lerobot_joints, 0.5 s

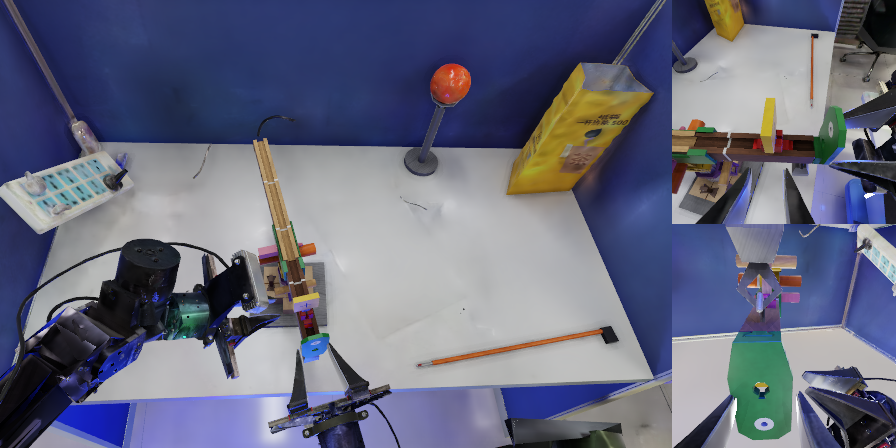R joints 88 90 21 86 72 160, 191 -29 214, 97 24 5, -23 97 -4, 40. L joints -33 66 59 -28 34 26, 241 37 258, 25 -83 -49, -96 -27 -3, 19. Camera -2 9 853, 54 -10 -84, -6 -99 8
{"right_j1.pos": 87.8, "right_j2.pos": 90.2, "right_j3.pos": 21.4, "right_j4.pos": 86.1, "right_j5.pos": 71.9, "right_j6.pos": 160.2, "right_grip.pos": 45, "left_j1.pos": -33.4, "left_j2.pos": 65.7, "left_j3.pos": 59.0, "left_j4.pos": -27.9, "left_j5.pos": 33.9, "left_j6.pos": 26.2, "left_grip.pos": 22}

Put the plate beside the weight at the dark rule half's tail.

{"right_j1.pos": 87.8, "right_j2.pos": 90.1, "right_j3.pos": 20.6, "right_j4.pos": 86.1, "right_j5.pos": 72.1, "right_j6.pos": 161.4, "right_grip.pos": 33, "left_j1.pos": -33.4, "left_j2.pos": 65.7, "left_j3.pos": 59.0, "left_j4.pos": -27.9, "left_j5.pos": 33.9, "left_j6.pos": 26.2, "left_grip.pos": 23}
